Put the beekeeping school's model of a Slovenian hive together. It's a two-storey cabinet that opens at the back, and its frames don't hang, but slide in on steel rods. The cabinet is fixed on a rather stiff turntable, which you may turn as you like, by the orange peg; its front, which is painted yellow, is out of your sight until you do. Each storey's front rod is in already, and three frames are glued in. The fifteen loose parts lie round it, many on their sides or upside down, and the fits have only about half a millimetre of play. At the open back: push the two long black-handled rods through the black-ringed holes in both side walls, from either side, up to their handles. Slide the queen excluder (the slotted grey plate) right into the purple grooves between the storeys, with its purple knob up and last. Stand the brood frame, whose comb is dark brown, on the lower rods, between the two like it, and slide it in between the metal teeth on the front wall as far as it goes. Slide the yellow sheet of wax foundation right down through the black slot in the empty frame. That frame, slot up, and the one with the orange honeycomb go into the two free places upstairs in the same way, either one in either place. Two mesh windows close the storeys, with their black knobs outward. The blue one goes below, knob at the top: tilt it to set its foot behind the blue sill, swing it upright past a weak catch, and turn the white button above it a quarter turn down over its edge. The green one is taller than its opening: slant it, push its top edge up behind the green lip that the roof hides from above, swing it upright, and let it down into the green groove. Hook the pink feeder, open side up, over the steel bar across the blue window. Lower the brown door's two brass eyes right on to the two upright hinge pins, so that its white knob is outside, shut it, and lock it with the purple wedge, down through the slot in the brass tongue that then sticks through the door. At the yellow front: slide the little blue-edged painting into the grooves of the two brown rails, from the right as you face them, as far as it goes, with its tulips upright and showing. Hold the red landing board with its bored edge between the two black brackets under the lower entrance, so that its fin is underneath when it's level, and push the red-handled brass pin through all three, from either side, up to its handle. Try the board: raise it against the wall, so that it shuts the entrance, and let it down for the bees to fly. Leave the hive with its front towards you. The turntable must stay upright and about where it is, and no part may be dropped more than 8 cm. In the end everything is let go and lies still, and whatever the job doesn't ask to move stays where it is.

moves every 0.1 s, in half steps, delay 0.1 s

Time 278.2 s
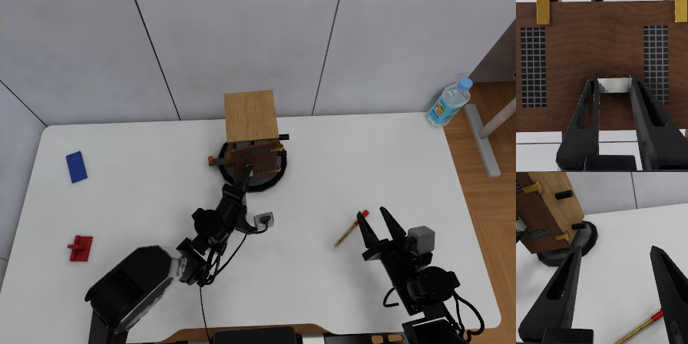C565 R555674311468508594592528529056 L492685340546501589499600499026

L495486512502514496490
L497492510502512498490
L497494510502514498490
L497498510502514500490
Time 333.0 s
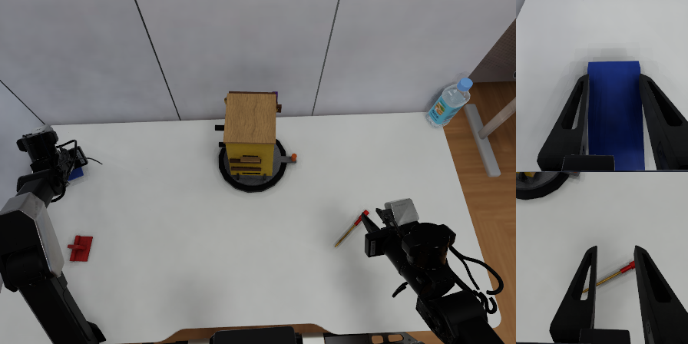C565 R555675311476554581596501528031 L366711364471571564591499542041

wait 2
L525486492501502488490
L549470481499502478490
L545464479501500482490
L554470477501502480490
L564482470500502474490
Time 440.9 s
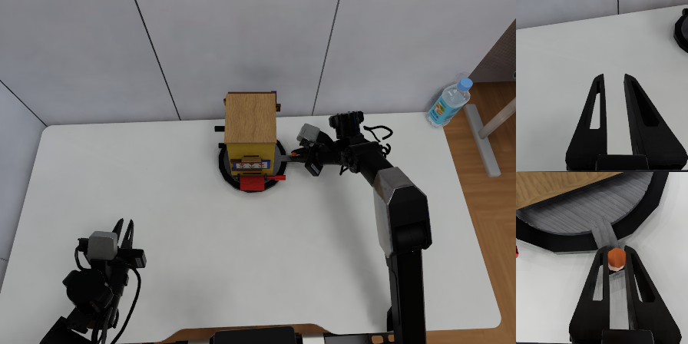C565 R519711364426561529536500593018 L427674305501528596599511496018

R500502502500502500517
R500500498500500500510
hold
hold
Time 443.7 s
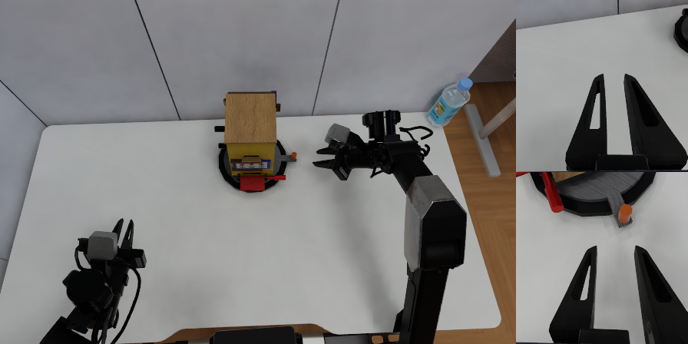C565 R533697354426562528536500593031 L427674305501528596599511496018

hold
hold
hold
hold
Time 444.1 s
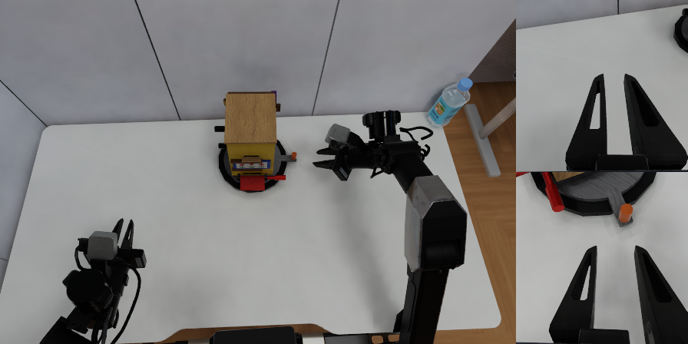C565 R533697354426562528536500593031 L427674305501528596599511496018

hold
hold
hold
hold
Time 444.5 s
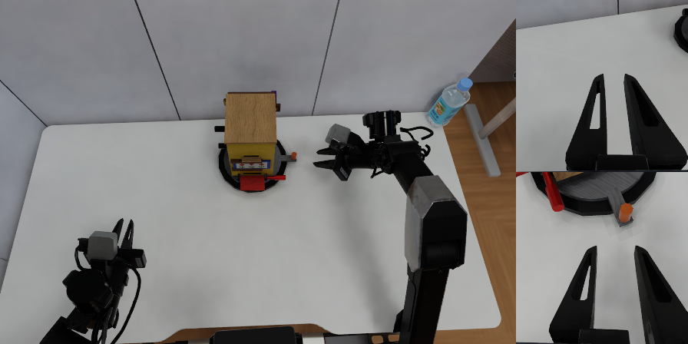C565 R533697354426562528536501593031 L427674305501528596599511496018

hold
hold
hold
hold
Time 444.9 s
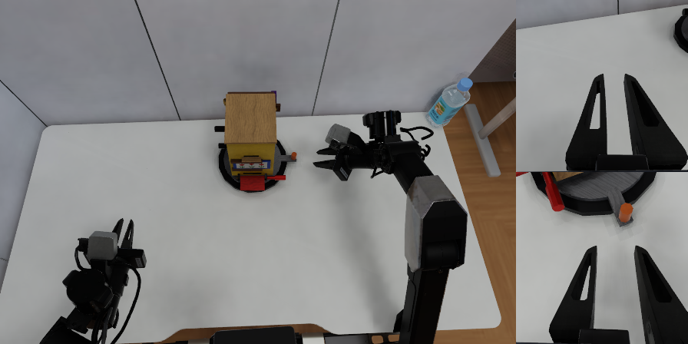C565 R533697354426562528536501593031 L427674305501528596599511496018

done
